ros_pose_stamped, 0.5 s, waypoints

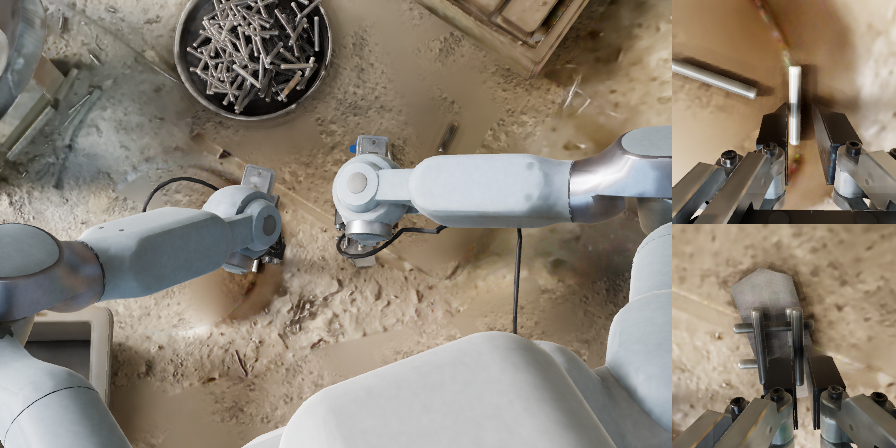R 317 -92 38, 0 0 -100, -42 -91 0, 8. L 341 75 12, 0 0 -100, -54 -84 0, 16. Camera 106 32 1438, 17 -6 -98, -34 -94 0
right_pose: {position: {x: 0.3173, y: -0.0919, z: 0.0378}, orientation: {x: 0.976, y: -0.217, z: -0.001, w: 0.001}}
right_gripper: {position: 0.0075}
left_pose: {position: {x: 0.3413, y: 0.0750, z: 0.0118}, orientation: {x: -0.959, y: 0.284, z: 0.001, w: 0.002}}
left_gripper: {position: 0.0160}

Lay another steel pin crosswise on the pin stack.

right_pose: {position: {x: 0.3173, y: -0.0919, z: 0.0364}, orientation: {x: 0.977, y: -0.215, z: 0.000, w: 0.001}}
right_gripper: {position: 0.0225}
left_pose: {position: {x: 0.3430, y: 0.0775, z: 0.0103}, orientation: {x: -0.959, y: 0.284, z: 0.001, w: 0.002}}
left_gripper: {position: 0.0000}
